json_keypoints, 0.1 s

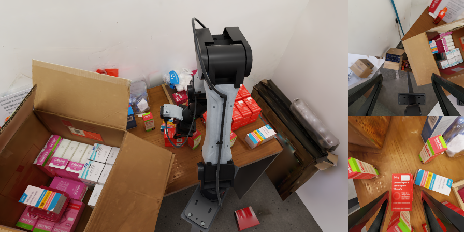R 225 -394 106, 41 29 -87, 57 -82 -1, 65. L 268 277 491, 45 1 -89, 3 -100 0, 98. Camera -21 -11 831, 32 -49 -81, -84 -54 -1
{"right": {"points": [176.0, -428.6, 209.6, 201.1, -359.0, 106.1, 248.9, -428.8, 105.4]}, "left": {"points": [214.0, 276.1, 598.7, 269.3, 218.4, 491.4, 266.1, 336.5, 491.3]}}

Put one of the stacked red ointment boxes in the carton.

{"right": {"points": [176.8, -428.1, 204.3, 201.8, -358.4, 100.8, 249.7, -428.2, 100.0]}, "left": {"points": [214.1, 276.1, 598.8, 269.6, 218.3, 491.7, 266.4, 336.5, 491.5]}}
